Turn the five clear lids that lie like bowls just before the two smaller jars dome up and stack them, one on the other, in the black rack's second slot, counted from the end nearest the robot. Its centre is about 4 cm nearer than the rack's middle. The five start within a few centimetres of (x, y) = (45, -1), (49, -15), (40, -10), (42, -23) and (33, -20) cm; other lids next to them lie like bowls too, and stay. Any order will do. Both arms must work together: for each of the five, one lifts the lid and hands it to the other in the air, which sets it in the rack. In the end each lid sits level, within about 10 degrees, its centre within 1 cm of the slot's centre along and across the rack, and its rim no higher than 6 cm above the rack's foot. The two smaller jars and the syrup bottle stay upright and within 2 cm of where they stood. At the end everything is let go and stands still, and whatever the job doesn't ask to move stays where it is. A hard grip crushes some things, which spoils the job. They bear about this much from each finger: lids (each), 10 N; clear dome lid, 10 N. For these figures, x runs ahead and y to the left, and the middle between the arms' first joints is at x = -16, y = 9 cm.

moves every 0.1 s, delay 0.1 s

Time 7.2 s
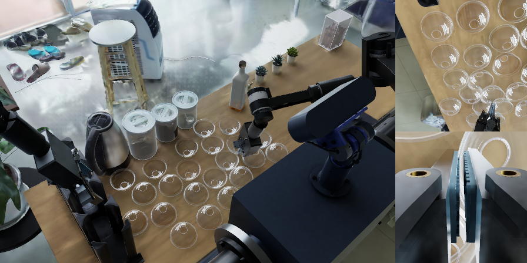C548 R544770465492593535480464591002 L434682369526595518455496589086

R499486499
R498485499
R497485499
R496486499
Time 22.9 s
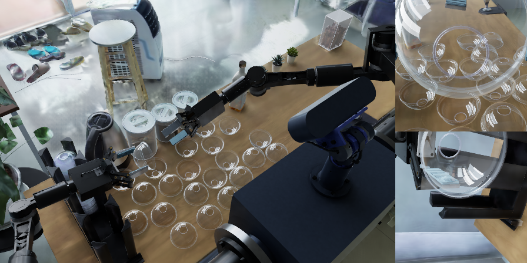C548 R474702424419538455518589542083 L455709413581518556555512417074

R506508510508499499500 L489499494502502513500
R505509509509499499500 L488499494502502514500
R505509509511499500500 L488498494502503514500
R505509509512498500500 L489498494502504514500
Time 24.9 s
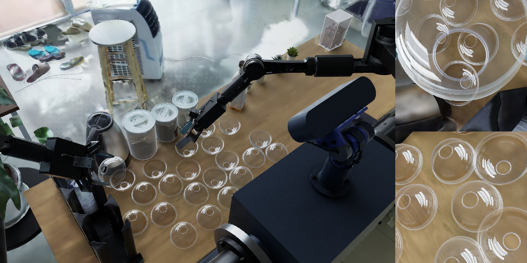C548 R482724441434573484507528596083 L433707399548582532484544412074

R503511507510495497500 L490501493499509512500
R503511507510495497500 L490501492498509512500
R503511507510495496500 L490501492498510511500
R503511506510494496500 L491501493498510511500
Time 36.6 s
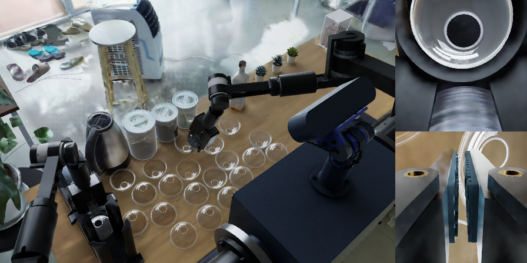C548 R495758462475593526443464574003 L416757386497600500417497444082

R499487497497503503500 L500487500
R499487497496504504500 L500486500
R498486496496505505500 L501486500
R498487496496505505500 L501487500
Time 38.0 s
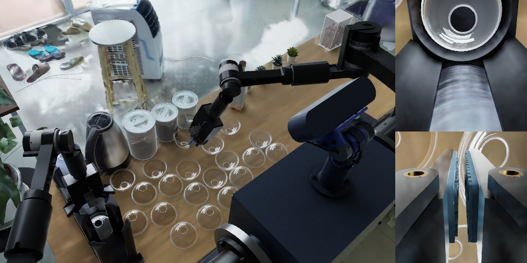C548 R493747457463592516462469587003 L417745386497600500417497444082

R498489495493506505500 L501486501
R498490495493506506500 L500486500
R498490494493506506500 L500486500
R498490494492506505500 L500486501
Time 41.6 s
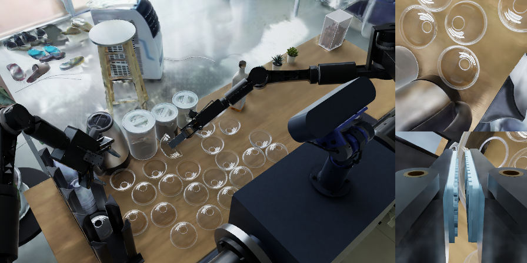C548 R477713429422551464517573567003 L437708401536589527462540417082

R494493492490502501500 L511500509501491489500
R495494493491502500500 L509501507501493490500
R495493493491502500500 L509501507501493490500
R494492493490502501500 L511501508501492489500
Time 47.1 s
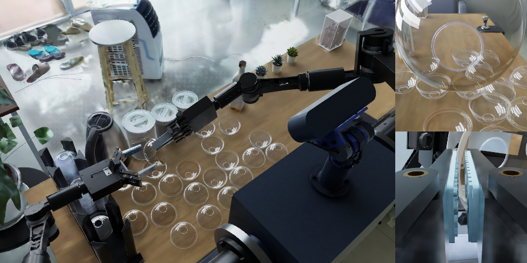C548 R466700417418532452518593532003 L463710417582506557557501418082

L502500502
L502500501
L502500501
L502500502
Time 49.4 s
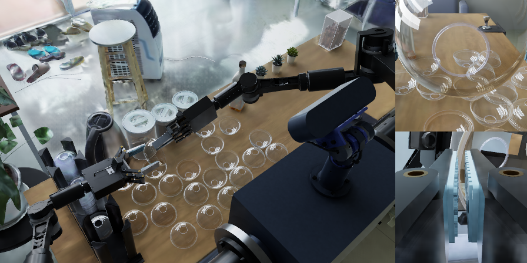C548 R467700417418532452518593532004 L464710418582506557557501418073

R502500501500500500540
R505497503500500500540 L496499498
R507494504500500500540 L492498496
R509495507501500499540 L490498495500500501500
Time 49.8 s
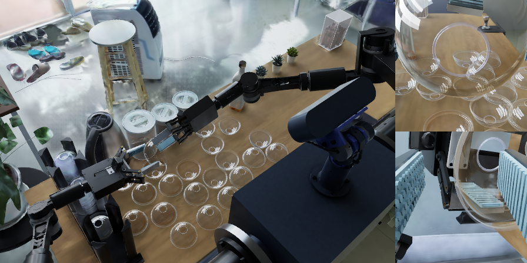C548 R468699418418532452518593532056 L464710418582506557557501418073

R510497509501500499528 L490498495500500503500
R510500510502500499512 L490498495501500504500
R510502510503500499500 L489498495501501505500
R510503511 L489499494501501505500
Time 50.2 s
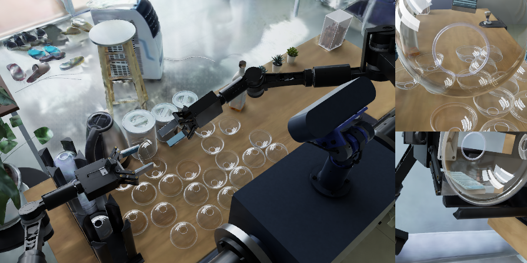C548 R472699421419535453520592534083 L459709416582510557556505418073

R509504511503501498500 L490498494501500507500
R508506511505501497500 L490498494502501509500
R508506511505500498500 L489498494502501510500
R507505510504500498500 L490499495501501509500
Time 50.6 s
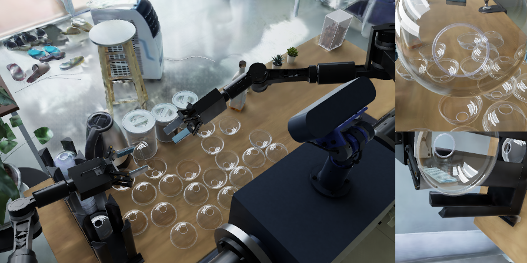C548 R476701426420540456523589540083 L455708413581519556554514417073

R507506509505500497500 L490499495502502511500
R507507510507500497500 L489499495503502513500
R507507509507500497500 L490498495502502512500
R506507509507500497500 L490498495502502512500
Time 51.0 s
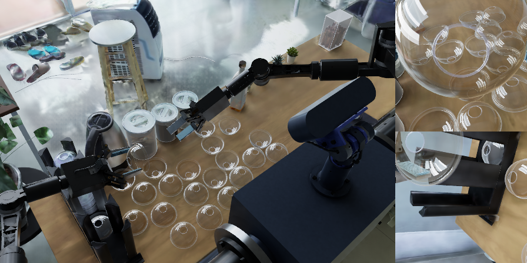C548 R479704430422548460527584547083 L451708411578532554548526416073

R506508510507500496500 L491498494502503513500
R506508510508499496500 L490499494502504514500
R506508509508499496500 L489499494502504514500
R506508509508500495500 L490498494502504513500
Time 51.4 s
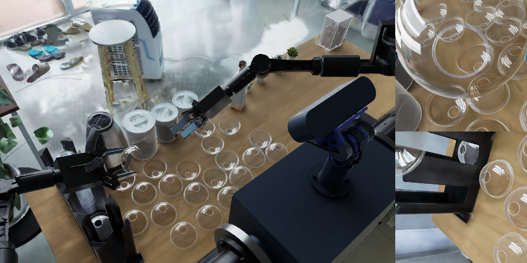C548 R482708434426557465532576556083 L446707409573545551537537415073

R506508510508499495500 L490499494502505513500
R506508509508499496500 L490499494501505513500
R506509509507499496500 L490499494501505513500
R505509510507499495500 L490499494502505513500
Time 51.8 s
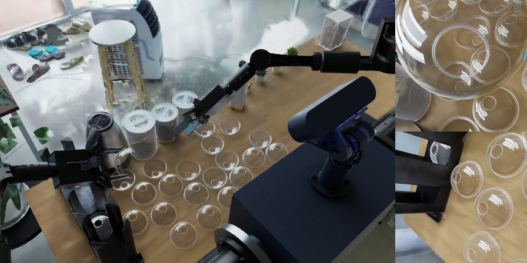C548 R484712438430566471536567565083 L442707406567558547523545414073

R505509509508499495500 L490499494501506512500
R505509509508499495500 L490499494500507512500
R505510509507499495500 L491499494501507513500
R504508508506498496500 L492499495501505511500
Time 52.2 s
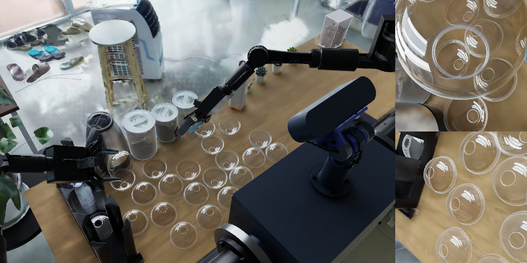C548 R486716441436573477540557572083 L439706404559568542506548413073

R505508508507498496500 L491499495500506510500
R505510508507499495500 L490499494500507512500
R504508507506499496500 L492500495500506510500
R504508507506499496500 L492500494500507510500
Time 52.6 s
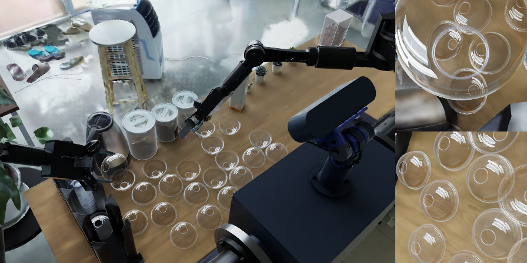C548 R488719444441578482541549577083 L435706402553576538493549413073

R505509508507499495500 L491500493500507511500
R505510508507498494500 L491500494499508511500
R505510508507498494500 L491500493499508511500
R505510508507498494500 L491500493499509512500
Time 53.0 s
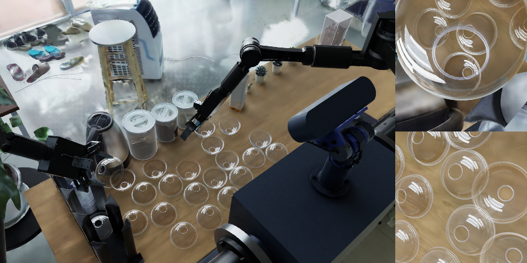C548 R490723448448585489543537582083 L432706399544584532475545414073

R505510508507498494500 L490501493498509512500
R504508507506498495500 L492501495498507509500
R503508507505498496500 L493501495498507509500
R504510508506498495500 L492501493498509510500
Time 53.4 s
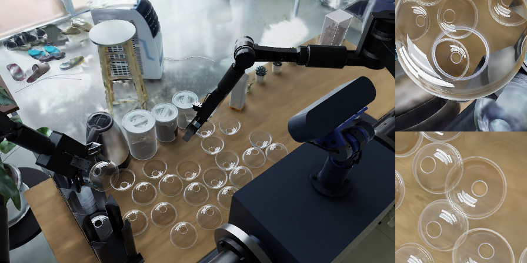C548 R492728452455589496543525587083 L427707396532592524456537418073

R505511508506498494500 L492501493498510510500
R504510507506498494500 L492502494497509510500
R504510507506498494500 L493502495497509510500
R504511507506498494500 L494502495497509509500
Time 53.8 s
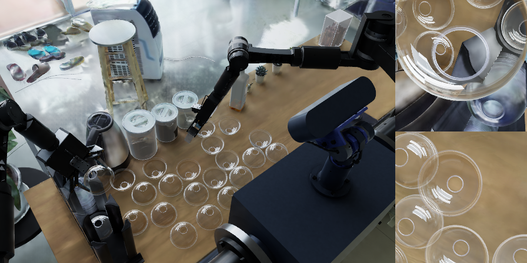C548 R494732455464593503543513589083 L424708393521596516440526424073

R505511507506498493500 L494502495496510509500
R505511508507497493500 L495502495495510510500
R504510506506497494500 L496501496496508508500
R503509505505498494500 L496501497497508507500
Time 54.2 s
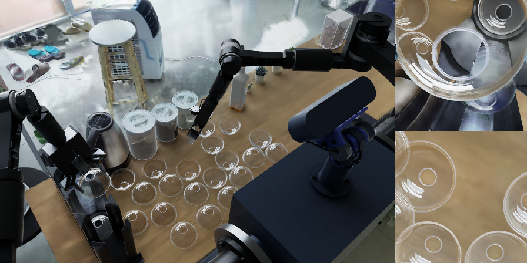C548 R496736458471595510540502591083 L423709391511599509429515431073

R503509505506498493500 L495502497496508507500
R503508504505498494500 L496502497496507506500
R503507504505497493500 L497501497497506505500
R503507505506497492500 L497501497498505504500
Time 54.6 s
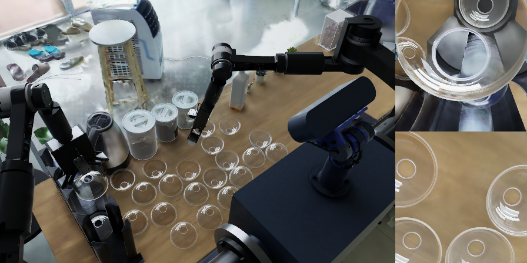C548 R498739461481597517537491592083 L421709390503600503422505438073

R502506502506497493500 L497502497498504504500
R502505501505498494500 L498502497498503503500
R502505502504498493500 L498501498499503502500
R502505503505497493500 L497501498
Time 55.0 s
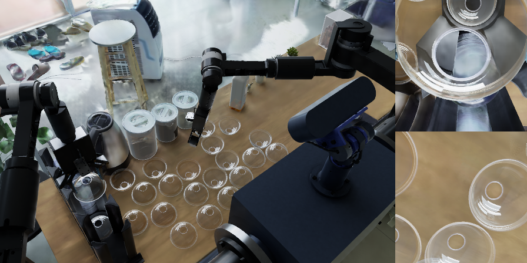C548 R499742462490597523533481593083 L420710389499600501418500442073

R501504502505498493500 L498502498499501501500
R501504501504498493500 L498502498
R501503500503498495500 L498501498499501501500
R501503500502499497500 L498501498
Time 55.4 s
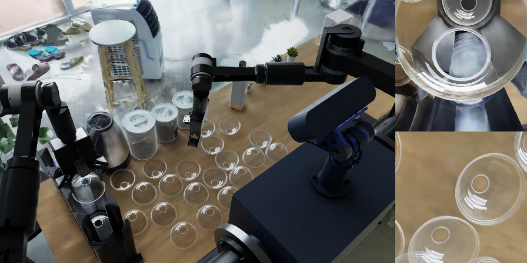C548 R499743463498596529528473592083 L419710388497600500418498443073

R501503501502499497500 L499501498
R501503501502499497500 L499501498
R501503500 L498501499
R501502501501499498500 L498501499
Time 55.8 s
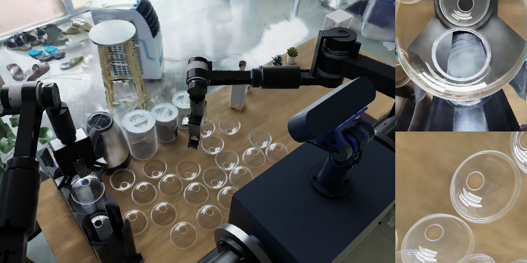C548 R500745463501595531526469592083 L419711388497600500417497444073

R501502501 L499501498
R501502500501500498500 L499501498
R501502501 L498501499
R501502501501499498500 L498501499
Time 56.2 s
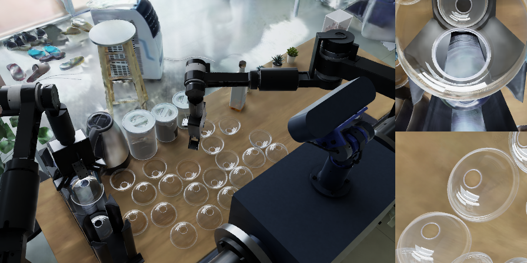C548 R500745464504594533524467591083 L418711387497600500417497444073

R501502501
R501502500501500498500 L499501499
R501502501502500498500 L499501499
R500502500502499498500 L499501498
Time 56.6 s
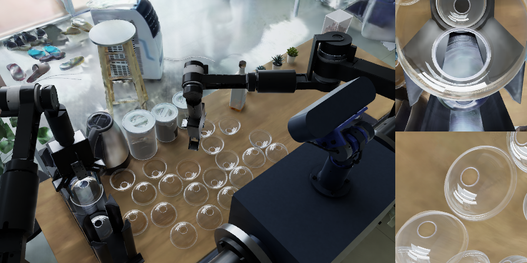C548 R501746464506594534523465591083 L418711387497600499417497444073

R501503501 L498501498
R501502501501499499500 L498501499
hold
hold
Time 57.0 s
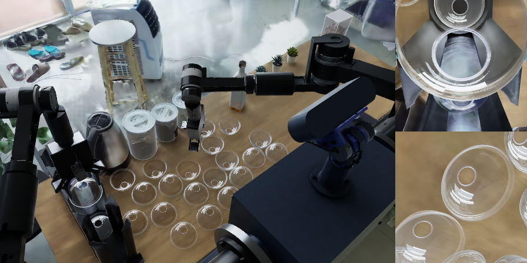C548 R501747464507593536521464591083 L417712386497600499417497444073

hold
hold
R503503499500500499460 L500506500
R506505498500500500460 L500512500
R507506497500500500460 L500514500
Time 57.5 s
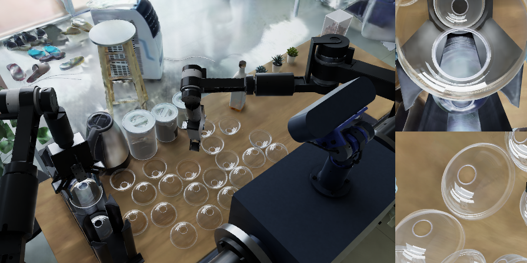C548 R502748463507593536520463591055 L417714386497600499417497444073

R507506498500500500466 L500515500
R507506497500500500485 L500514500
R507506498 L500514500
R507506499 L500513500
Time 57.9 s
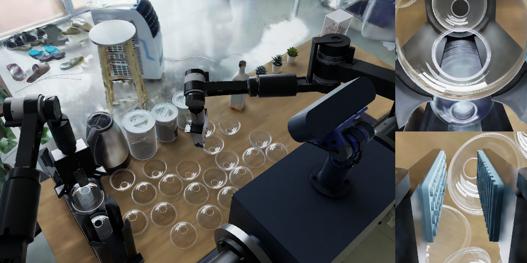C548 R505750462507593536520463591019 L417720386497600499417497444073

R507507498 L500513500
R506507498 L500514500
R506507499 L500514499
R506507499 L500514499
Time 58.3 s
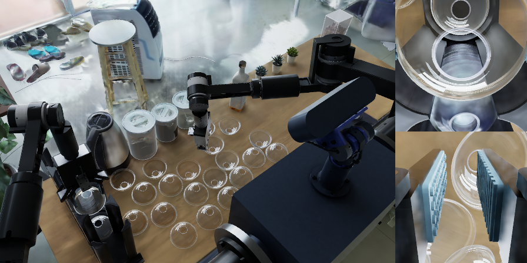C548 R507753462508593536520463591019 L417726386497600499417497444073

R506508499 L500514500
R506508500 L500514500
R505508500 L500514500
R504508500 L500513500
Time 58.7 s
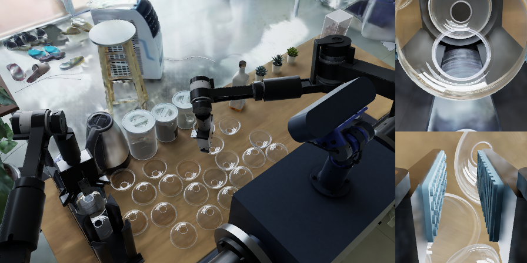C548 R510757461508593536520463591019 L417732386497600499417497444073

R503508501 L500514499
R503507501 L500514499
R503507501 L500514500
R503508501 L500514500
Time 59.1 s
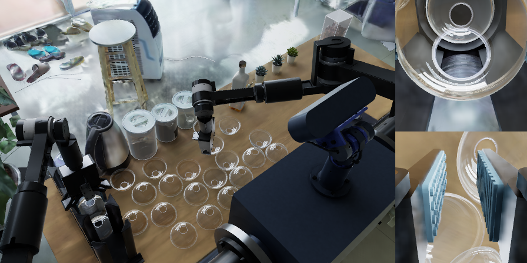C548 R511759462508593536520463591019 L417737386497600499417497444073

R502507501 L500514500
R502506501 L500514500
R501505501 L500514499
R501505502 L500514499
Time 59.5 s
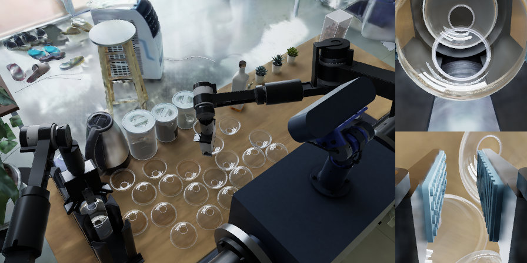C548 R512762462508593536520463591019 L417743386497600499417497444073

R501505502 L500514500
R501505501 L500514500
R501504501 L500514500
R501504501 L500514500
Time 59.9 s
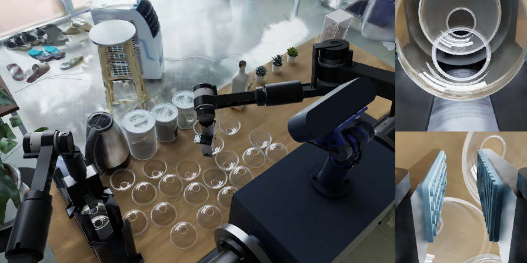C548 R512764462508593536520463591019 L416750386497600499417497444073

R500504502 L500514500
R500504501 L500514500
R501504501 L500513500
R501503501 L501512500
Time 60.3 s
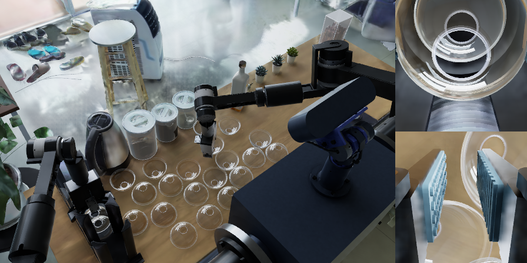C548 R512765463508593536520463591019 L416755386497600499417497444073

R500503501 L501510500
R500503501 L500509500
R500503501 L500509499
R500502500 L500507500
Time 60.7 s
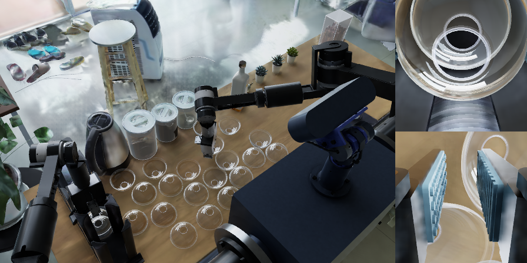C548 R513767463508593536520463591019 L416759386497600499417497444073

R500502501 L500506500
R500502501 L500507500
R500502501 L500507500
R500502500 L500505500
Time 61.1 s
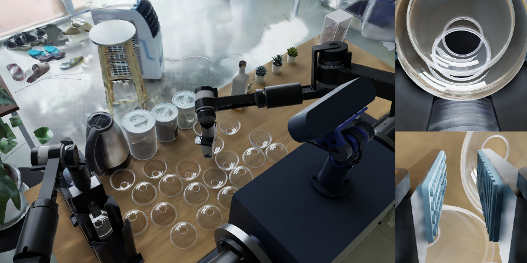C548 R513767464508593536521463591019 L416761386497600499417497444073

R500502500 L500504500
R500502501 L500504500
L500504500
R500501501 L500504500
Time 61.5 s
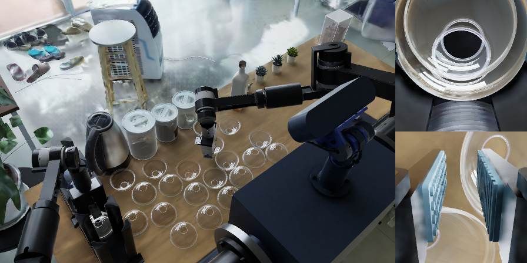C548 R513768464508593536521463591019 L416763386497600499417497444073

R500502500 L501504500
R500502500 L500503500
R500502501 L500502500
L500502500
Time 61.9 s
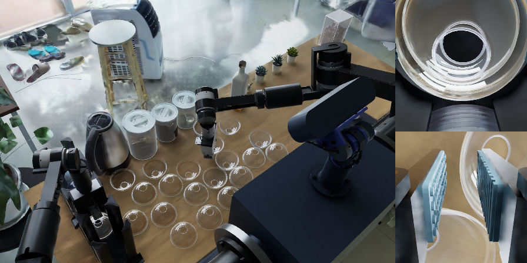C548 R513769465508593536521463591019 L416764386497600499417497444073

R500501500 L500503500
R500501500 L500503500
R500502501 L500502500
R500502501 L501502500
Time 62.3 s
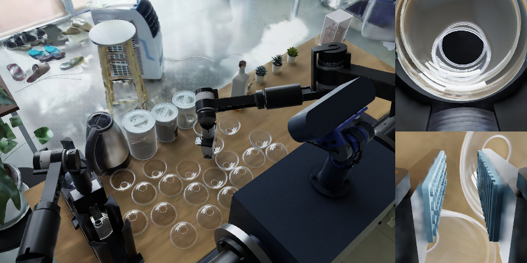C548 R513769465508593536521463591019 L416765386497600499417497444073

L500503500
R500502500 L500503500
R500502501 L500502500
L500502500
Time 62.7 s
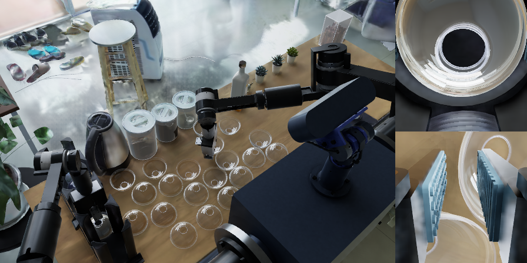C548 R513770465508593536521463591019 L416766386497600499417497444073

R500501500 L500502500
hold
hold
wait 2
R500500501500501500487 L500500500500500500511
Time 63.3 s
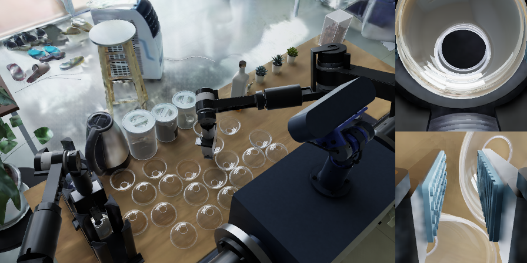C548 R513770465508593536521463591019 L416767386497600499417497444073

R500500501500500500487 L500501500500500500511
R500500500500500500494 L500501500500500500509
hold
hold
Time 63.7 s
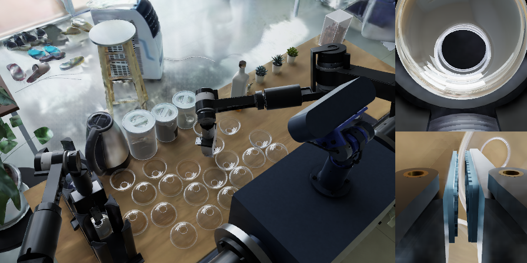C548 R513770465508593536521463591004 L416767386497600499417497444083

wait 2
R500494499 L501494500
R500488499 L501488500
R499488499 L500488500
R499488500 L499488500
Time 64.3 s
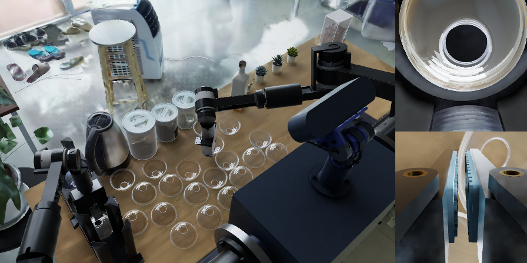C548 R513767464508593536521464591004 L416763386497600500417497444083

R499487499 L500487500
R498486499 L500486500
R498486498499500501500 L500486500
R498486498499501502500 L500487500
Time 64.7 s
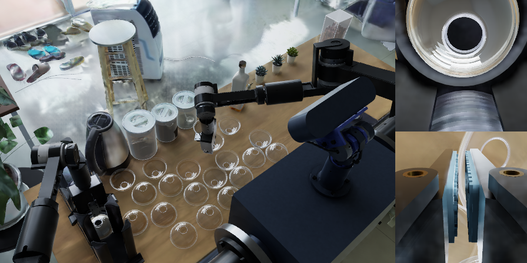C548 R512761464507593535521464591004 L417758386497600500417497444083

R498486498499501502500 L500487500
R497486497498501502500 L500486500
R497487497498501503500 L500486500
R497487497498501504500 L500487500
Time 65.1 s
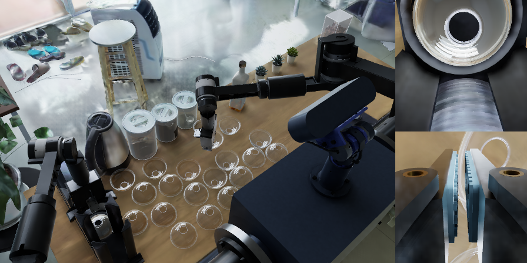C548 R511756462504595532524468592004 L417752386497600500417497444083

R497488497498501504500 L500487500
R496488497498501504500 L500487501
R496489496497502505500 L500488500
R498493498498501503500 L500493500
